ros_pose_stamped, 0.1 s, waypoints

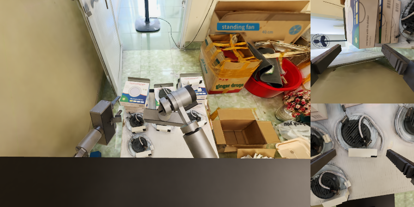R 449 -34 81, 27 -3 -96, -13 -99 -1, 92. L 506 175 158, 88 -22 -42, -42 4 -91, 71. Base. Head 0 57. Camera 145 -2 740, 54 1 -84, 1 -100 -1
right_pose: {position: {x: 0.4489, y: -0.0338, z: 0.0806}, orientation: {x: 0.989, y: -0.065, z: 0.136, w: 0.005}}
right_gripper: {position: 0.0917}
left_pose: {position: {x: 0.5055, y: 0.1748, z: 0.1580}, orientation: {x: -0.541, y: 0.646, z: -0.434, w: 0.319}}
left_gripper: {position: 0.0707}
base: {forward: 0.0000, left: 0.0000, turn_left: 0.000}
head: {pan: 0.000, tilt: 0.998}

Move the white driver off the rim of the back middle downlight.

right_pose: {position: {x: 0.4520, y: -0.0367, z: 0.0299}, orientation: {x: 0.989, y: -0.066, z: 0.134, w: 0.005}}
right_gripper: {position: 0.0920}
left_pose: {position: {x: 0.5056, y: 0.1747, z: 0.1581}, orientation: {x: -0.539, y: 0.647, z: -0.431, w: 0.325}}
left_gripper: {position: 0.0696}
head: {pan: 0.000, tilt: 0.992}
